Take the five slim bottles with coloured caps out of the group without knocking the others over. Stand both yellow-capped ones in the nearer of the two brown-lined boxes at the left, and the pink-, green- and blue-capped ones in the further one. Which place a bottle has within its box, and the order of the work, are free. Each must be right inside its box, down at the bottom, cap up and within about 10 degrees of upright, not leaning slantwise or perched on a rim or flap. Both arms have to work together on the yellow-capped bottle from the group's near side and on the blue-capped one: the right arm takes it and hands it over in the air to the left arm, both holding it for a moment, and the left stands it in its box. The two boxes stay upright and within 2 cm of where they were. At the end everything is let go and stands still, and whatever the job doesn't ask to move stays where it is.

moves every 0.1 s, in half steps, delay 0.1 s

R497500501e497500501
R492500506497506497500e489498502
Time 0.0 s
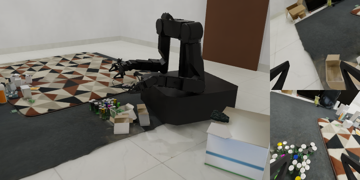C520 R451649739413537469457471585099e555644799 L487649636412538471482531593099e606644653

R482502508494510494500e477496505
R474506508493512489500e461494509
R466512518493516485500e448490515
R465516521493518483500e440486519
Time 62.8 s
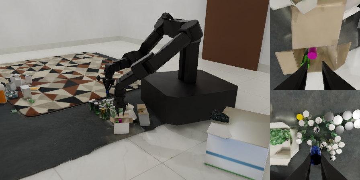C520 R445674716488598482440507580018e495620788 L474694645501600498600499500027e520590634

R516474485487478506500 L490424509507502505500
R524482487490476505500 L495428520517500506500
R530486487488472504500 L501424534528494506500
R524492494490480503500e496488524 L497436520521496507500
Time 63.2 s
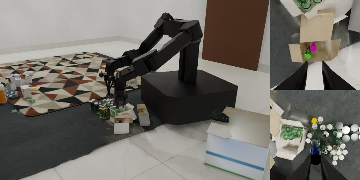C520 R448668709489595470425512565018e494618791 L474681648500600506600500503027e524584624

R528494493490480503500e496486524 L495448520524496509500
R531488485487470506500 L502454535533492508500
R530476477483466507500 L505454534537488509522
R530478477483466505500 L506456530537488509522
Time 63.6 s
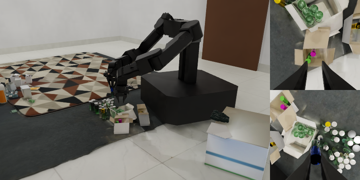C520 R456667704495591458414517547018e494617793 L474672653495596526599503510033e530581616

R529480478483468505500 L513464534536490506511
R526482480483470505500 L516466538536490506500
R528484480485470505500 L514464539538490507500
R526488482485470505500 L513462534538490507500
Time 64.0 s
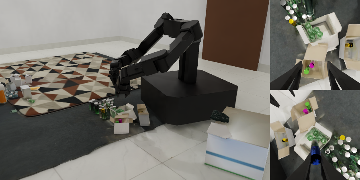C520 R464662696505584445404519521018e493615793 L475665660487586549598504520049e537582610

R523490483488472504500 L513462534538490507500
R521492484490478503500 L513462534537490509500
R513494488491484501500 L509472546536488506500
R510496489496490501500 L508478556536490506500
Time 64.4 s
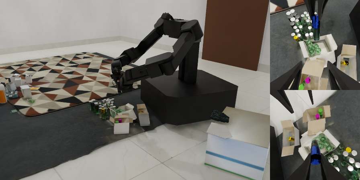C520 R469660692513578439401517500018e491614792 L476659666477569568595503530049e544586606

R505498493 L507486541522496504500
R504496495 L503500533508500501500
R503498497 L490504533
R503498497 L492508540506502502500
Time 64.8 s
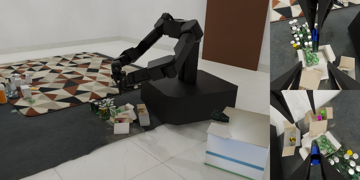C520 R470660691515578439401517498018e491613791 L476658672472560575594500534049e546590607

L494510534
L492510516
L492508506
L495508509
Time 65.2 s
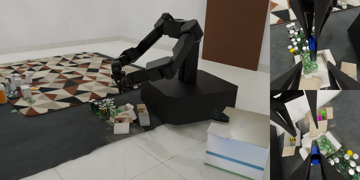C520 R470660691515578439401517497017e491613791 L475660679473559577594500533049e544593610

L495508513
L495510513
L495510513
L497506508
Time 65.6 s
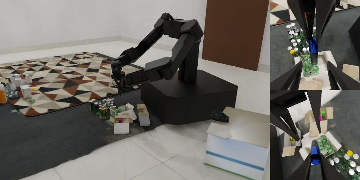C520 R470660691515578439401517497017e491613791 L474661681473558577594500533049e542594611

L499504502
hold
hold
hold
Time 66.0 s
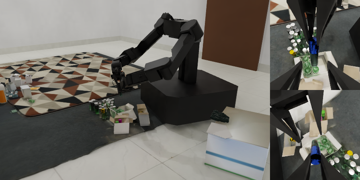C520 R470660691515578439401517497017e490613791 L474662681473558577594500533049e542595612

hold
L495506509
R501498498 L490510516
L487516529
L486522533
L492522527500500500487
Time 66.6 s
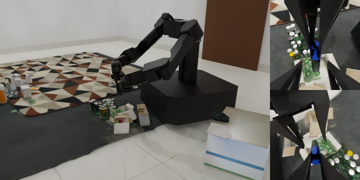C520 R470660690515578439401517497017e490613791 L471664685472558577594501533049e540596615

L498516518500500500487
R505504504 L501508504500500500469
R510508508499500497500 L500504500500500500476
R508508507496500499521 L500500500502500501489
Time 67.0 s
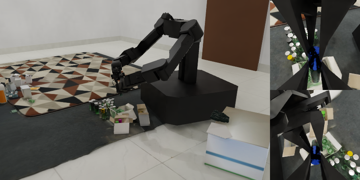C520 R470659690515578439401517497017e491613791 L471666689472558577594501533020e538598617

R506506508494498500521 L500498500504500499493
R504504512489498502512 L501500498508500501493
R497504514483498505500 L499500497511498504493
R493510521479498505513 L499504497513498505490
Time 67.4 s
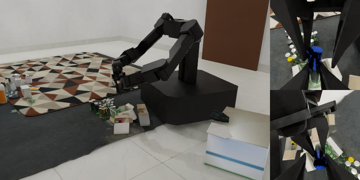C520 R473658688517570431401514490037e491614792 L471666689472552580594500533018e538599618

R482516526475500506513 L499504497517498506490
R482536527474498501506 L494500494517498506490
R483556530477498498500 L495500496520498505490
R477564530479498499500 L494500498520498505504
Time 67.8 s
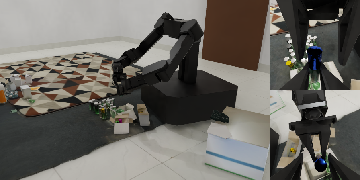C520 R473658687519554418402506481049e493615793 L471666689470541586594501533018e539601619

R476558525475494499500 L499506497517498506490
R481556512474492495500 L499504496517498506493
R485552499479492493500 L498502495516498503493
R488542498491496495500 L495502496509498503493
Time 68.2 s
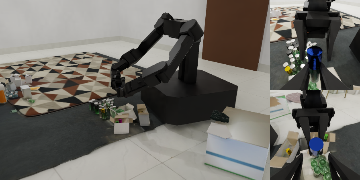C520 R471666689526534410404500472049e492616790 L471666688468527591594500533018e538603621

R490538499494500494500 L496502499508500503490
R494532500491498495500 L500500500509500503490
R495534496493500495500 L500504500508498501490
R493526495492500497500 L502504501506500500490
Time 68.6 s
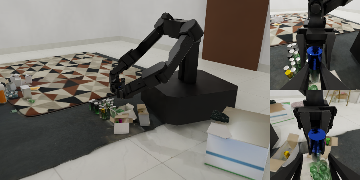C520 R471670687531523408405500468049e490615782 L470665688467520592594500534018e537604623

R495526502 L500504500504500501490
R495522502496502494500 L499500502508500503490
R500516500486502493500 L499498502511500504490
R497522501493502495500 L500504500506500502490
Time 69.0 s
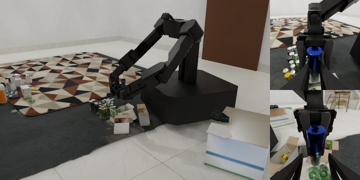C520 R471671684533512406406499467049e489615775 L470665688467512594594500534018e537605624

R500518506499500496486 L502506501504500501490
R495510509497502497486 L500500500
R493508508498502499494
R498512506
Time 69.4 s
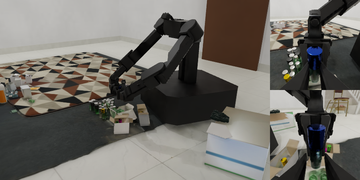C520 R472672684534508406406500466034e489615772 L470665688466510594594500534018e536606625

R496510505
R495508507
R495508507
R495508507
R495508507
R496506505
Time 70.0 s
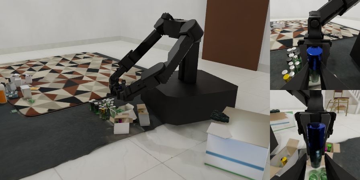C520 R472673684533508406406500467034e489615771 L471666688467510594594500534018e536606625

R499504502
hold
hold
hold
R500500500500500500476
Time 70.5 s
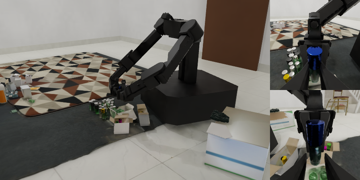C520 R472673685533509406406500467034e489615771 L471666689467510594594500533018e536606625

R500500500500500500476
R500500500500500500489
R500500500500500500493
R500500500500500500493
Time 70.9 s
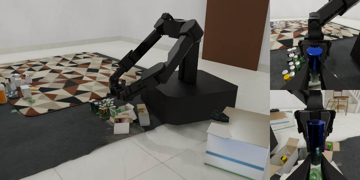C520 R472673685533509406406500467018e489615771 L470666688466510594594500534018e536606625

R500500500500500500493
R500500500504500501490 L500500500498500499532
L500500500494500498532
R499492504508500503490 L500492500487500495523
R498494506513500505504 L501486498479500494505
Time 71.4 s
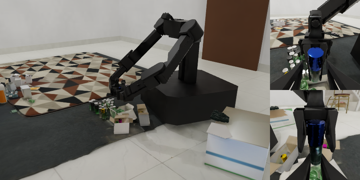C520 R472675685533513407406501466018e489615772 L470667689466515593594499534047e537605625

R493490513516500508490 L504468495476502496500
R491498520523502508493 L497456490472502494500
R493496519520502509494 L493448491470504496500
R498496516517500506493 L495448496475504498500
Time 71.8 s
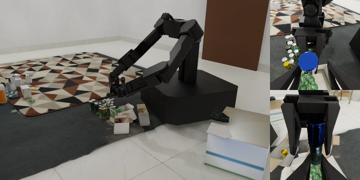C520 R471674685532528410406500466018e488614776 L472667688469539587594498535049e539602619

R502496513511500504490 L497456497485502499500
R497498516511502504490 L500468494484502498500
R498500518515502505504 L498472489478502496500
R498500518515502505500 L497466490480502497500
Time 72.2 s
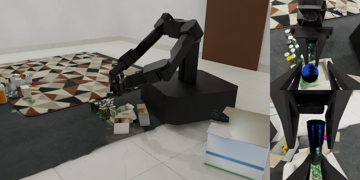C520 R471674685531539413406500466018e489614780 L472663687472553580594498534049e540597615

R498496518517500506490 L499472491474502495500
R498498518521500507490 L505484491469504493500
R497494516517502506504 L504484495474504495500
R495494515515502505500 L501484496480502497500
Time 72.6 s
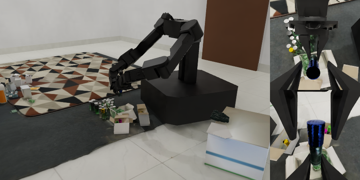C520 R471674687529552419406500466018e489614782 L472661685476570567594499534049e538593614

R498498516511500504490 L501488498486502497486
R498498516506500502490 L501488503492504499486
R497500516504502501504 L498488499496502501494
R495500515 L498486499
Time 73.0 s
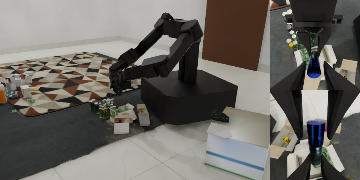C520 R471673687528557423406500466018e489614783 L473661683478577560594499535035e537591613

R495502515502502501490 L497488501
R497504516 L498488499
R498504512502500501504 L498488499
R501500504 L498490499
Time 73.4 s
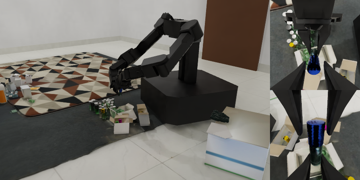C520 R470673688528558423406500466018e489614784 L473661683478577560594499534035e537590613

R499500502500500500490 L499496502
hold
R499500502500500500504
L500498500500500500476
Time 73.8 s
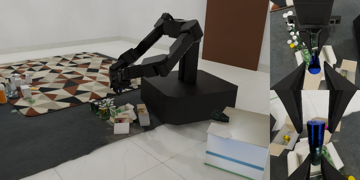C520 R470673689528558423406500466018e489614784 L472660684478577560594500534035e537590613

R499500502500500500490 L500500500500500500476
L500500500500500500488
R498500499500500500504 L500500500500500500493
L500500500500500500493
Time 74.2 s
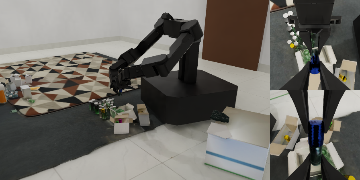C520 R471673689528558423406500466018e489614784 L472660684478577560594500534018e537590613

R498500499500500500490 L500500500500500500493
hold
R498500499500500500504
hold
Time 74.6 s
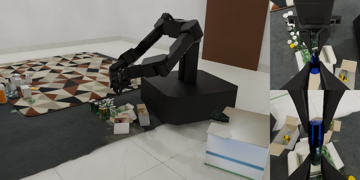C520 R471673689528558423406500466018e489614784 L472660684478577560594500534018e537590613

R500500500500500500490
R497492509500500500532 L504508489
R493486519500500500533 L507514479
R476480532504510499523 L509524457495490496490
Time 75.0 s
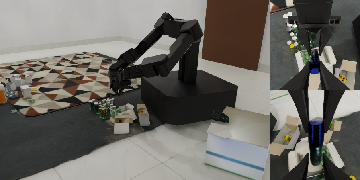C520 R471673690528557423406501466036e489613785 L473660684478576561594500533018e537590613

R464476536508518501500 L511530438493478491490
R462490518510526501500 L514526437492468487504
R467508503513532498500 L518522449491466484500
R476514491513532494500 L518514466492468487490
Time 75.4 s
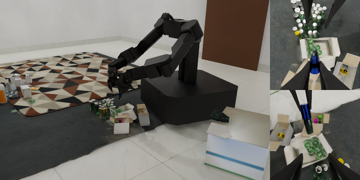C520 R461670695515564424402502483049e490613791 L473663672473582551587497549018e542589609

R476512485512532496500 L511506468494466487490
R476508477511532498500 L515506465496466488504
R486506467508530494500 L514510460494466487500
R489506466508530494500 L515510463495466485490
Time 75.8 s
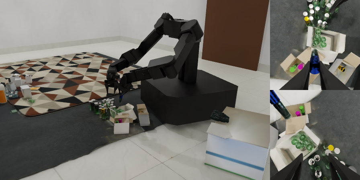C520 R452674697496573432401504511049e493617791 L474665664469587538571494571018e547590606

R483508471510530495500 L512508466494468487490
R485508471510530495474 L512508466494468487504
R483508471510530495474 L513508462492466487500
R485510471510528495487 L512508462492466487490
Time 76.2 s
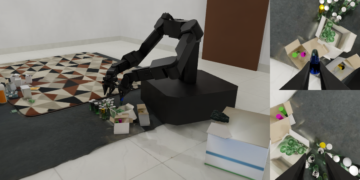C520 R445677695481580443407504537029e495620786 L475666655470592524549494587018e550591605

R482514472510530495500 L511508464494466487490
R478530477512530496500 L512510462494466487504
R476542479513530494500 L513512462495466485500
R483552483511522493500 L512520462492466487490
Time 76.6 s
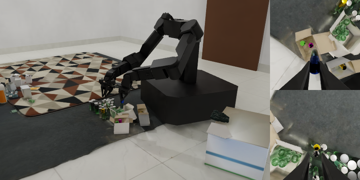C520 R439681693470584455418501557022e497623778 L476666646474596510525496597018e551592605

R489556483506514496500 L509526463492466487490
R496554492505508498500 L512544472495474490504
R504546495506502496500 L507554486498484493500
R506530489 L511556487498488493490
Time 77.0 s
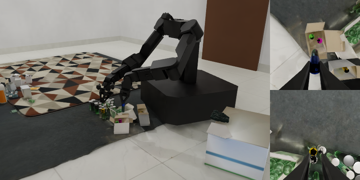C520 R436691693467586462424500565022e496623769 L478670640480598501506500600018e551594606

R505522485 L507546487499490496490
R508520484 L506540494499494496504
R510516484 L506532496
R507512486 L507528498501498498490
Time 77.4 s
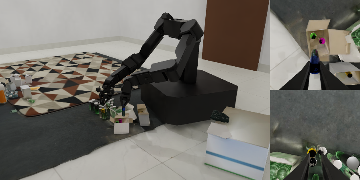C520 R435695693467587462425500566022e496622767 L478676639481598500502501600018e550597608

R506510483 L508528496
R508510484 L510532495499496496504
R509510482 L510532497
R510512483 L507528498499498497490
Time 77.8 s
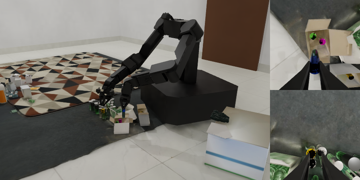C520 R435698693467587462425500566022e496622765 L478679639481598500501500600018e550598609

R509510482 L509528499
R508506484 L510524495499498496504
R508500484 L510520495
R509498482 L510516497499498497490
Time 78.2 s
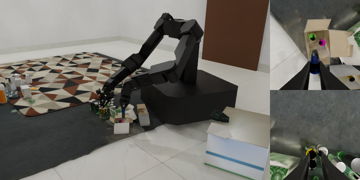C520 R435699693467587463425500566022e496622764 L478681639481598500501500600018e549599609

R506498483 L510516497
R507498481 L511516500499498497504
R505498485 L507512498
R505500493 L503506499501500498490
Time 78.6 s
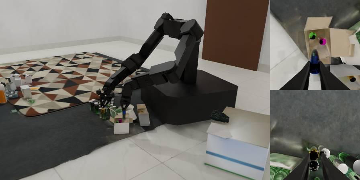C520 R436699692468587462424500565022e496621763 L479682639482598500501501600018e550600610

hold
L499500497500498500504
hold
L499500502500500500490
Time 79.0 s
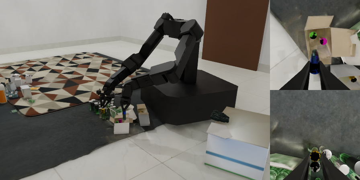C520 R436699691468587462424500565022e496621763 L479683638483598499501501600018e550600610

hold
R500504500 L499500502500500500504
R500508500
R501510498 L501500498500500500490
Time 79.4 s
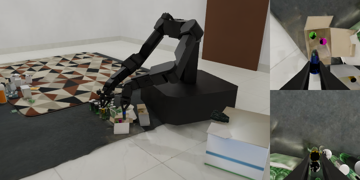C520 R436700691468587462424500565022e496621762 L479683639483598500501501600018e549600610

R499506496
L501500498500500500504
hold
L501500498500500500490
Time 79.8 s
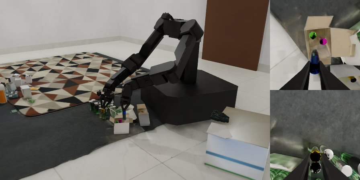C520 R437701691468587463424500565022e496621761 L479683639483598500501501600018e549600610

R499498497
L501500498500500500504
hold
L501500498500500500490
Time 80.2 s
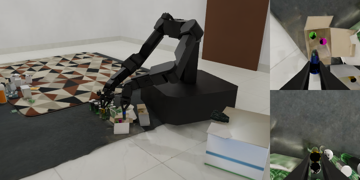C520 R437701691468587463424500565022e495621761 L479683639483598500501501600018e549600610

R500508500 L501510498
R502518501 L499522497500498500504
R501520503 L501538496
R501518503 L502546505501500498490
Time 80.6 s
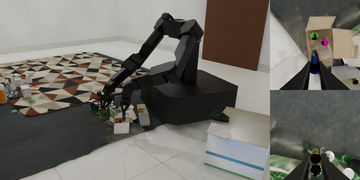C520 R437703690468587462424500564022e495621759 L478686637482598499500501600018e549602611

R499508502 L502546505
L503546503499498497504
L506546500
L505548504499500497490
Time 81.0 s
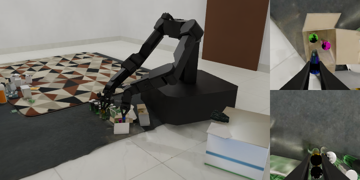C520 R437704690468587462424500565022e495620758 L478693638482598499500500600018e548605614

R500500500500500500488 L505546504
R500500500500500500488 L505544504498500499504
R500500500500500500493 L505534504
R500500500500500500493 L505528504501502498490
